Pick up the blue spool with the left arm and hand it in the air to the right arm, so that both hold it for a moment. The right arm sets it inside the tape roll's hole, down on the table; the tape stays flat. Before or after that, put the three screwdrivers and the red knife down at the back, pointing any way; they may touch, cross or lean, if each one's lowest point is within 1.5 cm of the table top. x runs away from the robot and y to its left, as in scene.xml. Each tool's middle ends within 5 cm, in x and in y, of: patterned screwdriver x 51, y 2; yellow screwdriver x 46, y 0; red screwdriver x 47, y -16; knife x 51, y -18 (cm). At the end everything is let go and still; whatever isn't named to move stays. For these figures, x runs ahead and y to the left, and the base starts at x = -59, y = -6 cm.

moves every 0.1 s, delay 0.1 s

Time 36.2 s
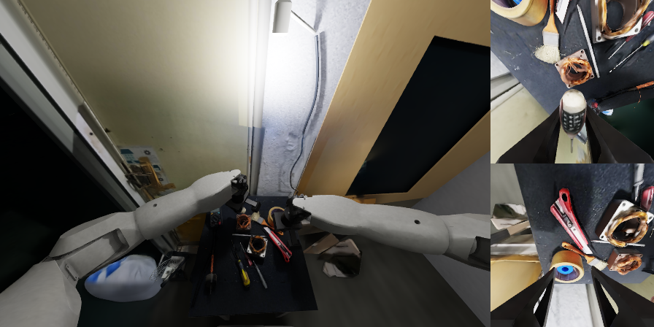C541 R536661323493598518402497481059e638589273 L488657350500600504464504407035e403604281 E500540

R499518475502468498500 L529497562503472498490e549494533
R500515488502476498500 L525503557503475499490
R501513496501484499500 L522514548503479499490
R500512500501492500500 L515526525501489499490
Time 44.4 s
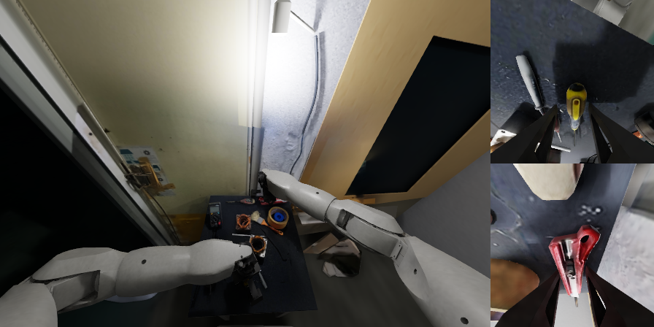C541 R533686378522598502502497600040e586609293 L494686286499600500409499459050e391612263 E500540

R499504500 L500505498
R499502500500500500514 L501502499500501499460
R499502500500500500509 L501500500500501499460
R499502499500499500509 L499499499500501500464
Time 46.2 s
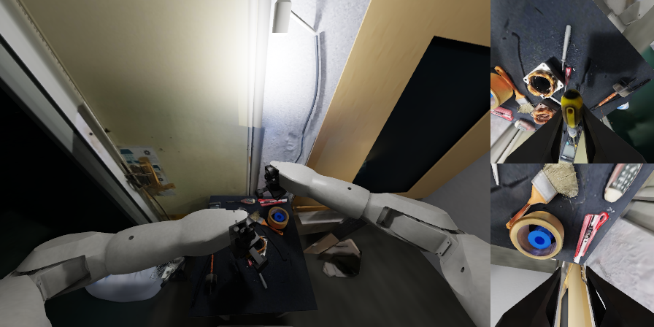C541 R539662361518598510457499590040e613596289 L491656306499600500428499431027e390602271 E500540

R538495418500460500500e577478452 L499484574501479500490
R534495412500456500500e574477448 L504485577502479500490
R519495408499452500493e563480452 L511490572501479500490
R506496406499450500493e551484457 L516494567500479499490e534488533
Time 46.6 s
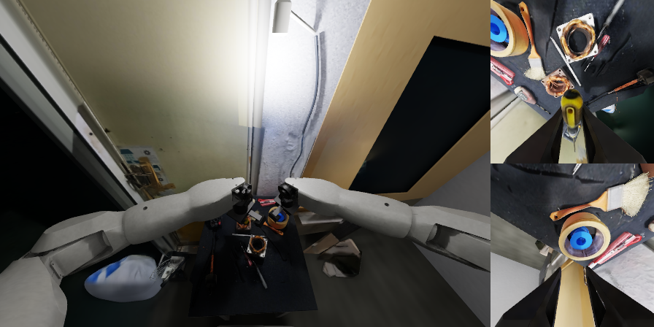C541 R547662339513598516424500565037e631593278 L491651335499600501451501413027e397597281 E500540

R481497414498451500500e529494472 L519496566500479499490e538487534
R463497429498456500500e506504490 L520494570501479500490
R444496453500464501500 L517512557502484500490
R434495467500468502500 L516534538501489499490
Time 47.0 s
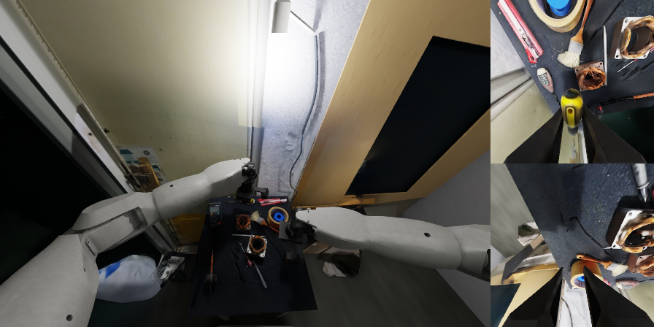C541 R537663310504599517401502511033e636593272 L497652361500600503477503403027e410597290 E500540

R429494472500469502492 L509545512498495500490
R428493475501470502492e453525525 L503547497497498500490
R432498476501472501500e452528520 L501528495
R435506472499473501500 L501515499
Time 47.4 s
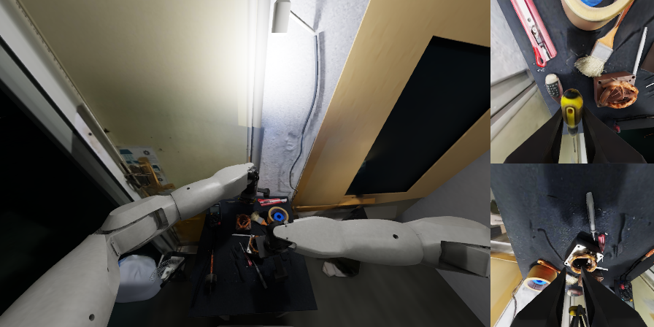C541 R511661301495598518405500470024e622600281 L498670362499600501481500402027e418603291 E500540

R458516479498478501500 L501505502
R477518493500483501500e484517497 L502502502
R496516503501493500500e497518487 L503500500
R501516502 L502499501
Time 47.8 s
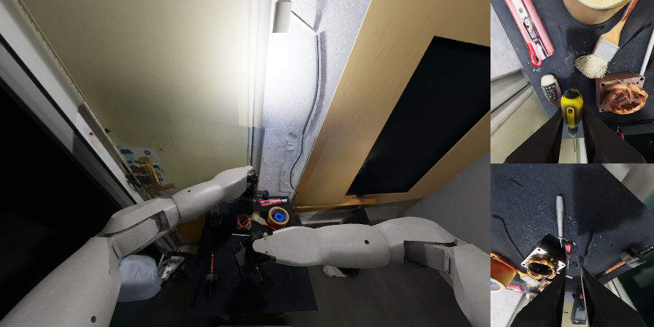C540 R503670300491598515414500448024e616610286 L503674368499600501480501402027e423607296 E500540

R501510498 L502498500
R500504502 L502498501
R500500504e500506494 L501498501
R500498504e500506494 L501497501
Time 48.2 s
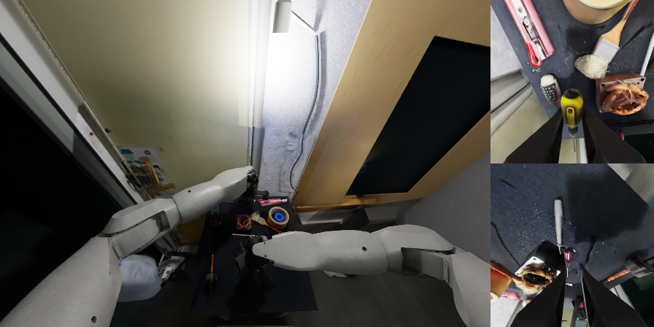C540 R503674299491599513414499449024e616614283 L503674368499600501480501402027e423607296 E500540

L501498500
L501498500
R501499502
R501498503
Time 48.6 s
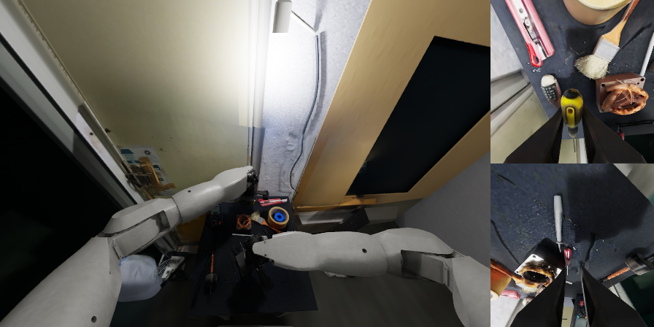C540 R503674299490599513414499449024e616615282 L503674368499600501480501402027e423607296 E500540

R501498502
R501499502
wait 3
R502505503501502499500 L501506499
R504511506501505500500 L501513499
R504522505500504500500 L501524498
R503530501 L500532497
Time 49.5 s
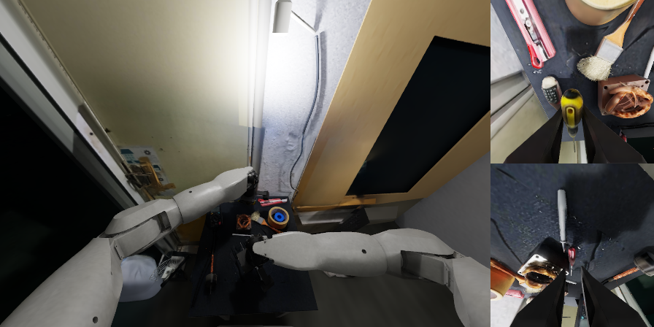C540 R504678302491598516412500452024e616617281 L504677369500600502480502402027e424609296 E500540

R502528499e498517484 L500529497
R500521497e497517484 L500522497
R498515495 L500514498
R498512496 L500510499
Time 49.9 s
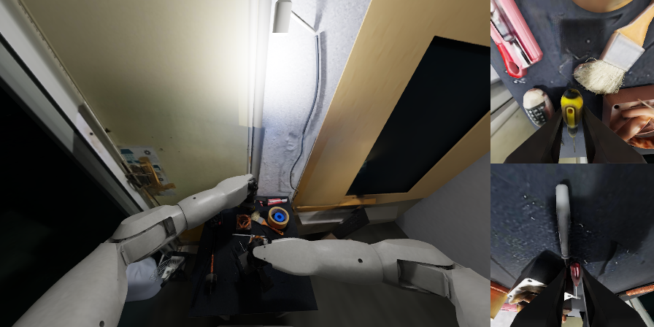C540 R506687301492599515412500453024e616621276 L504688367499600501480501402027e426612294 E500540

R498507499 L500506501
R499507500 L499504500
R500506499499501500476 L500502500500500501514
R500506498499501500476 L499501500500500501512e502504497
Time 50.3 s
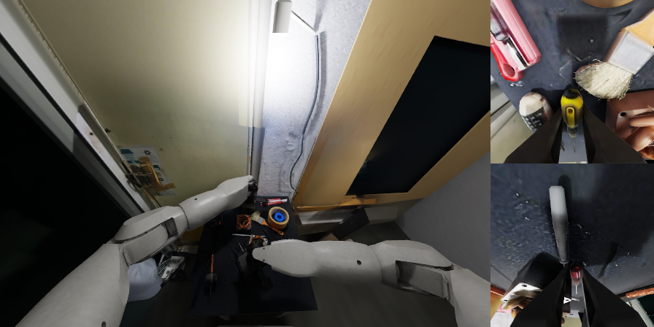C540 R505687303491598517412500453017e616621276 L504689368499600501480501402027e427613294 E500540

R500506496498500500484 L500500500500500500511e502504497
R501506496498500500484 L500501498
R500506496498500500484 L499502497
R500506496 L498502498
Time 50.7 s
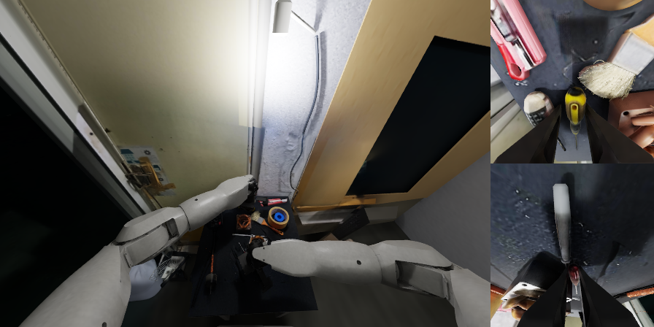C540 R505687303491598517412500453017e616621276 L504688369500600502480502402037e428614293 E500540

R500505496
R501497496 L499490500
R500488496e501500498 L499481500
R499469496499502500490e501495503 L500462500
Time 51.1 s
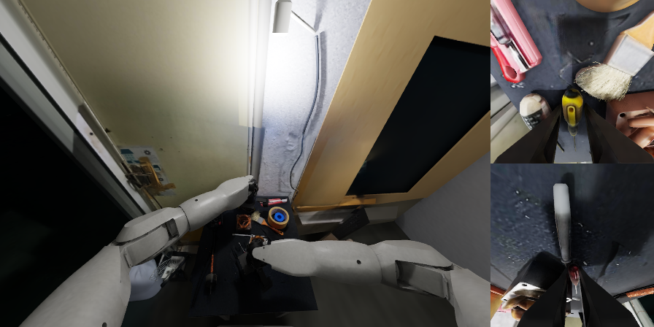C540 R505687302492599515412500453017e616621276 L505687367500600500479500402037e427613294 E500540

R498453498 L498446503
R498450505500515501490 L496431506502500500507
R501453516502528501490 L496425507502500500507
R505469523501533501490 L476437498502499500516
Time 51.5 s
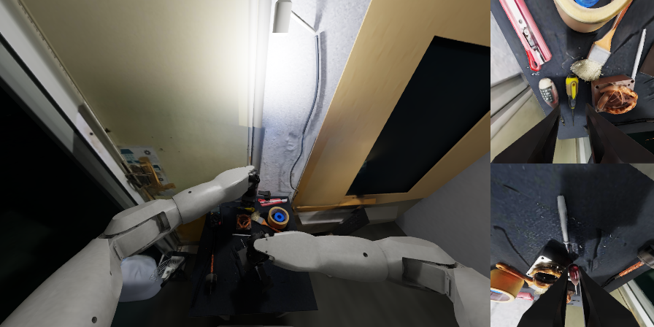C540 R507669305496599517404501473017e616619279 L505665366499600500479500402043e420605296 E500540

R505481527499532501490e494490513 L457451490502499500513
R508492535499533501490e495486516 L435476480500499501514
R513495549501534500490 L424494475499498502507
R514493556502534500490 L423499470499499501510e435482459
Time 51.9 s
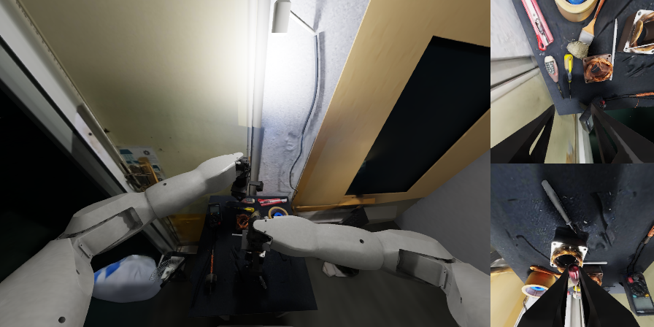C541 R507663313503599516402500519017e610614279 L482649357500600502481502402061e400594285 E500540

R513497550500533500490e492488515 L424499465499499500507e435479454
R511500546499533500490e491485518 L426495459500499500511e436477448
R512496550501533500490 L426494452501499500507e436476442
R512493554502533500490 L438494451501499501510e444478444
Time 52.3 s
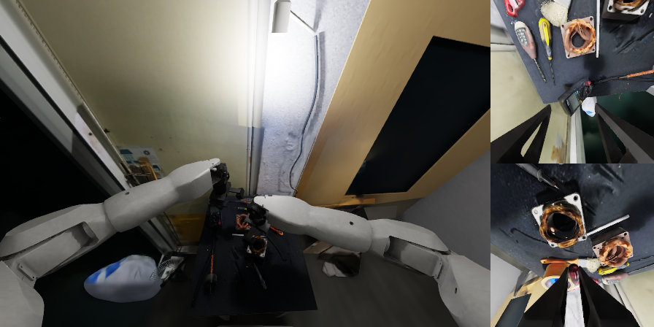C541 R513663332511599513422501562017e606610284 L463649346500600501481501402073e383590272 E500540

R512497550500533500490e486485518 L449495450500500501507e453480448
R511499548500534500490e485481521 L464495460e465483460
R512495551501534500490 L477496472e478487473
R510495549502532501490 L489497487
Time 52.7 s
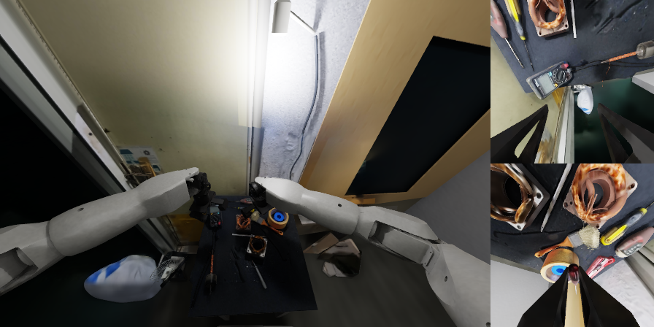C541 R519664352517598506459501591017e601606290 L448647331499600501482500402080e371585260 E500540

R507502540500530501490 L498498495
R503512525499519500490e483493510 L501499497
R500520514499509500490e487496507
R499516507
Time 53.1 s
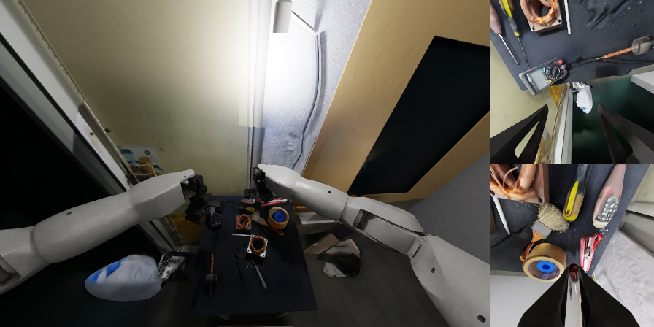C540 R528671369518598501489501599017e599607297 L453650336499600501480501402080e373586264 E500540

R497510505
R496507501
R496505499
R496502498e500496502
